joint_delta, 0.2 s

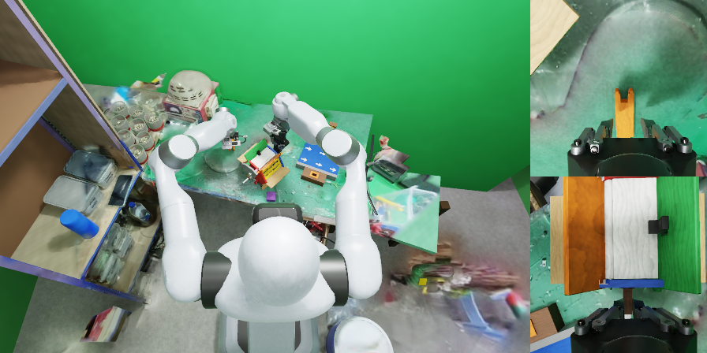R joints 35 87 -98 41 34 16 -74, 620 -51 96, -7 7 -99, 71 70 0, 12. L joints -35 -75 109 -52 24 -30 24, 727 172 49, 37 2 -93, -4 100 0, 40. Camera -128 30 1247, 48 -2 -88, -2 -100 1

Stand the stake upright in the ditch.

R500500500500500500500488 L521486501535503494488501
